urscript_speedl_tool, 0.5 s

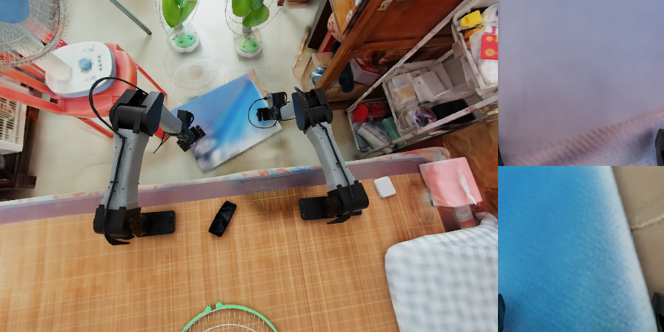R 134 896 508, -30 82 48, 94 18 28, 98. L -261 898 332, 5 98 17, 76 -15 63, 98. Camera 920, 4 98 21, 100 -4 0

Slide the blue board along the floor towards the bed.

speedl(in_tool([-0.049, -0.017, -0.002, 0.12, -0.12, 0.02]), a=5) # right
rq_move(0) # right
speedl(in_tool([-0.008, 0.029, -0.009, -0.16, -0.05, 0.03]), a=5) # left
rq_move(0) # left
